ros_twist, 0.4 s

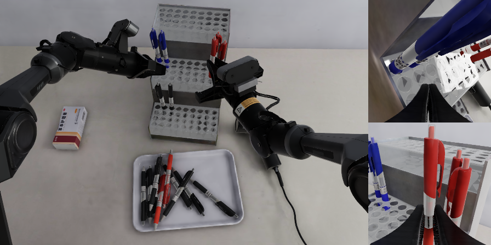R 493 -35 200, 87 49 -8, 50 -87 1, 10. L 504 96 165, 30 -78 -55, -53 -62 58, 0. Camera 12 5 718, 52 4 -85, 4 -100 -2

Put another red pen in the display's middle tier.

right_twist: {linear: {x: 0.000, y: -0.001, z: -0.030}, angular: {x: 0.00, y: 0.00, z: 0.00}}
right_gripper: {position: 0.000}
left_twist: {linear: {x: 0.000, y: 0.000, z: 0.000}, angular: {x: 0.00, y: 0.00, z: 0.00}}
left_gripper: {position: 0.000}
